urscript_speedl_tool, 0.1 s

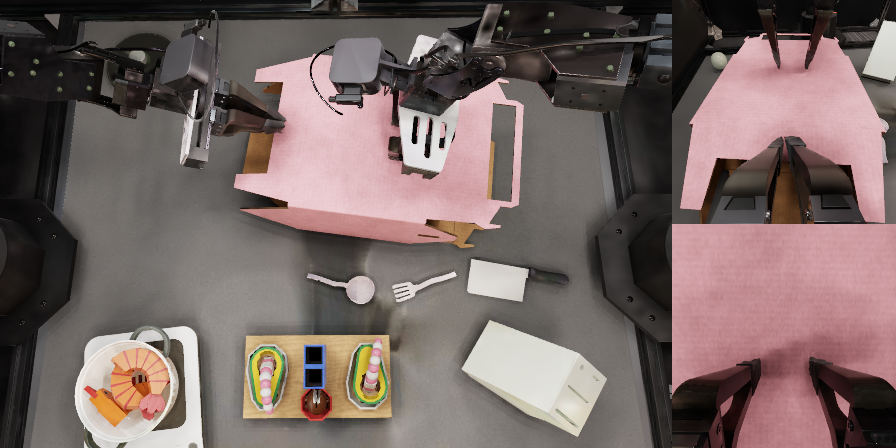R 69 562 248, -26 96 4, 12 -1 99, 37. L -82 566 274, 90 43 -6, -7 1 -100, 0. Camera 698, -1 97 24, 100 1 0

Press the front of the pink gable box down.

speedl(in_tool([-0.003, -0.003, 0.001, 0.00, 0.00, 0.00]), a=5) # right
rq_move(68) # right
speedl(in_tool([-0.022, -0.012, 0.069, 0.04, 0.03, 0.06]), a=5) # left
rq_move(255) # left
